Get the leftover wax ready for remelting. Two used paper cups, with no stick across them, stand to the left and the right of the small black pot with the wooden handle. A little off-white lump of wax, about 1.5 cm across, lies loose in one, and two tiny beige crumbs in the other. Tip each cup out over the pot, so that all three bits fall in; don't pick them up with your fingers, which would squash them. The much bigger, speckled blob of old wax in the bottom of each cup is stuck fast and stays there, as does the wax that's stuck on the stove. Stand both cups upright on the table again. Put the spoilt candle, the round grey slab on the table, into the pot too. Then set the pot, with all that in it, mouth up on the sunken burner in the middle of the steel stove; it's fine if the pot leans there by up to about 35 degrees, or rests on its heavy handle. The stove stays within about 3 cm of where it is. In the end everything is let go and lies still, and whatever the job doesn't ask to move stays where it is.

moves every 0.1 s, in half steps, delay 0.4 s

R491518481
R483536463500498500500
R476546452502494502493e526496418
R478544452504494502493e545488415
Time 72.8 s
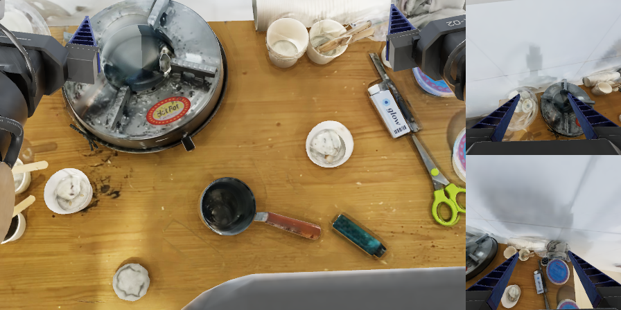C579 R554667328484558580598499520104e569662221 L447667324511558581599501486103e437663217

R478548450502492500492
R476546450504490502500
R478546450506488502494e542470421
R478550448504488502500e551464430
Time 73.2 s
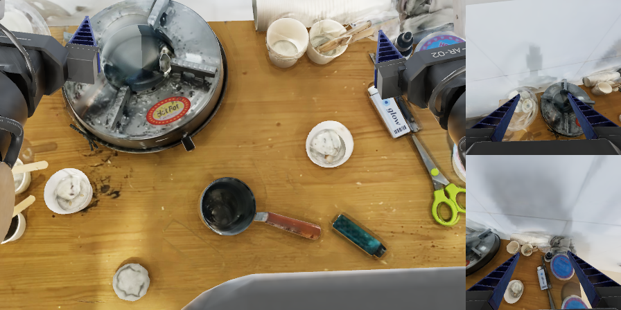C579 R551673321483557581598500521099e570661210 L447667324511558581599501486103e437663217

R476554448502488502494
R478552450504490502500
R480550450504490502494
R480548450504488502500e531466462
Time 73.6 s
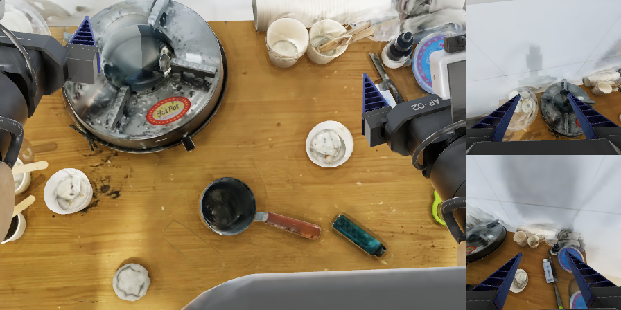C579 R546681312476552582596500528091e576657194 L447667324511558581599501486103e437663217

R483542459504488502494e536470475
R485540463502488502500
R486532469504490502500
R488528471504490502500
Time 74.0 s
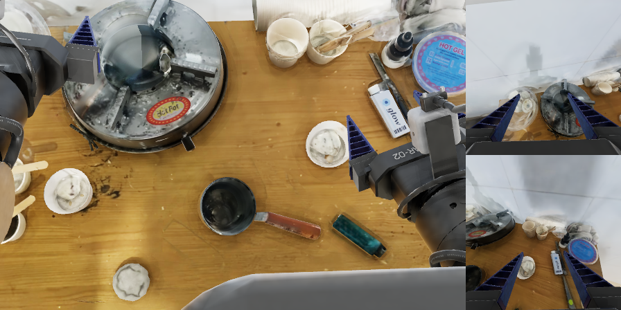C579 R542690303468548582593500536084e581650183 L447667324511558581599501486103e437663217

R490524475504488502500
R494522479506488502500
R493520483506490502500
R493518485504490502500
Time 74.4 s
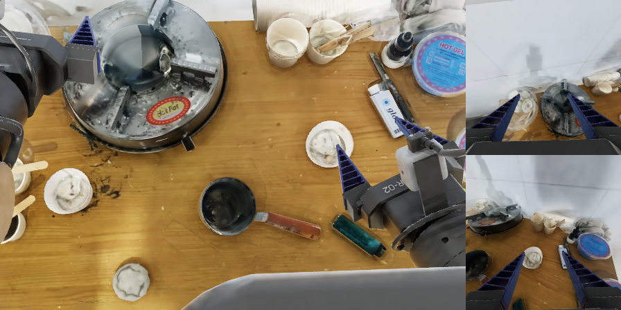C579 R538696296461544581590500543079e588645180 L447667324511558581599501486103e437663217

R493514487504490502500
R495512488502492500500
R497512490
R497510492502498500500
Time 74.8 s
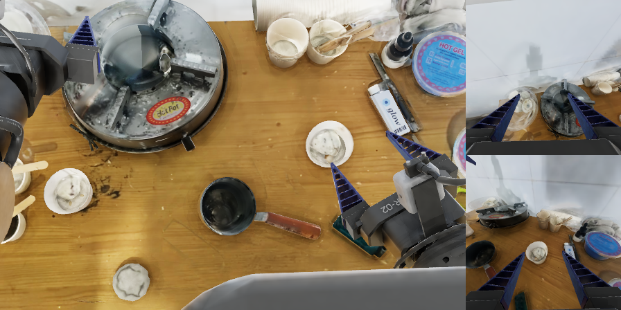C579 R537700293454540579587500550079e595642182 L447667324511558581599501486103e437663217

R497510492
R497512490
R498506494
R498504496
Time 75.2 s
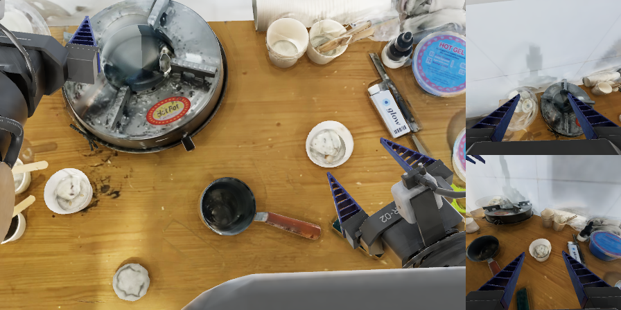C579 R536702291450538578584500554079e599641184 L447667324511558581599501486103e437663217

hold
hold
hold
hold
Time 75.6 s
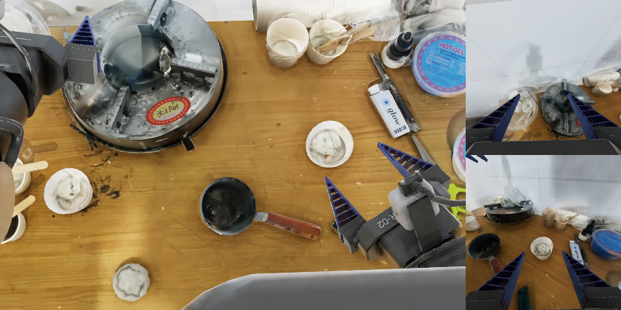C579 R535703290450538578584500554079e598641184 L447667324511558581599501486103e437663217

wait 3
R489522513
R478546526500498500500
R473546532500498502494
R477538532500498500494
R477530532500500500492
R479524535500500500495
R487512519500500500488
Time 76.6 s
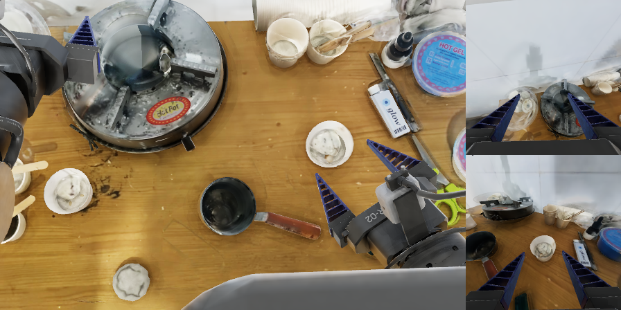C579 R532709292449538578584500555078e596645188 L447667324511558581599501486103e437663217

R495504508500500500488
R500502500500500500488
R502502500500500500488
R500500500500500500488
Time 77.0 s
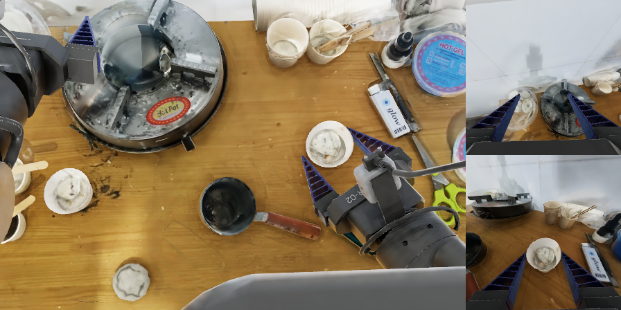C579 R528714298449537578584500555067e592650194 L447667324511558581599501486103e437663217

R500500500500500500488
R500500502500498500494
R500500502500498500494
R498466498500500500494
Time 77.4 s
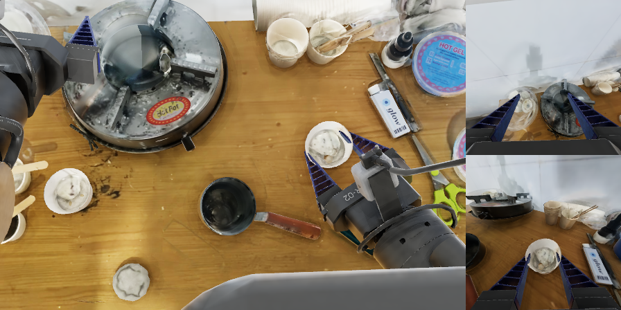C579 R528715299449537578584500555055e592651195 L447667324511558581599501486103e437663217

R492432493498500500504
R479414490498500504500
R469416488498498506500
R458436477491496509500
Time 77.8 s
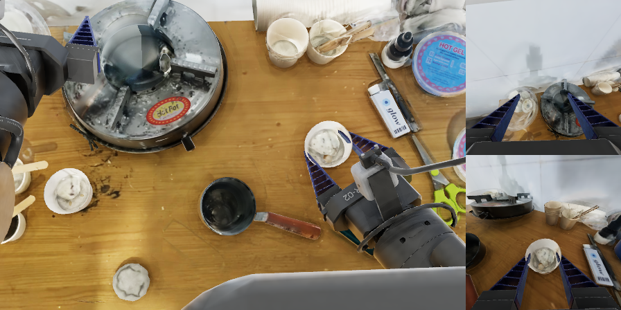C579 R527714298449538577583500555054e592650194 L447667324511558581599501486103e437663217

R452452472487494513500
R444472468483492517500
R440486465481490517500
R441494463481488517500
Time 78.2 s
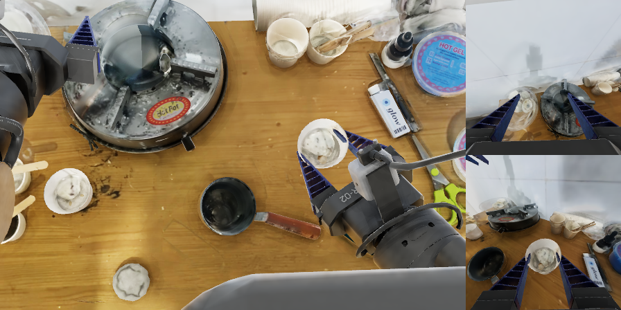C579 R523700295447539575583504556054e591648188 L447667324511558581599501486103e437663217

R440496465481488517500
R446500468479490516500
R452498472479490516500
R462500477481490517500
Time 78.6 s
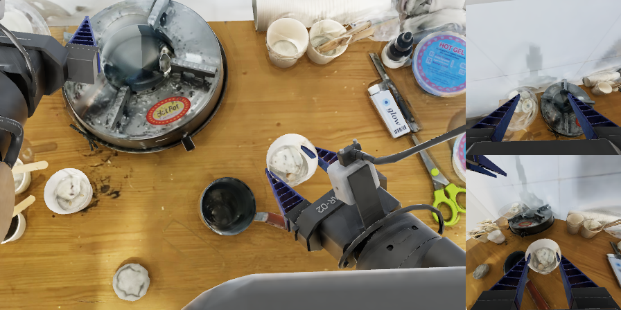C579 R512696288438542567578521559054e591649189 L447667324511558581599501486103e437663217

R469502480481488517500
R475502484479488516500
R479502488481490515500
R483502491481490515500
